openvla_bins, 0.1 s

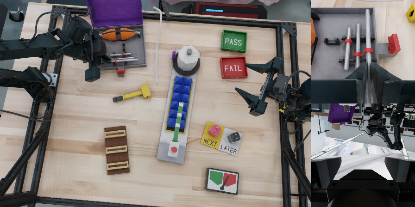R 272 -80 822, -92 -39 7, -40 90 -17, 80. L -179 -160 999, 66 15 74, 8 96 -26, 6. Camera 964, 0 -26 -97

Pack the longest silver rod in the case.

128 128 128 128 128 128 255 128 128 129 128 128 128 0
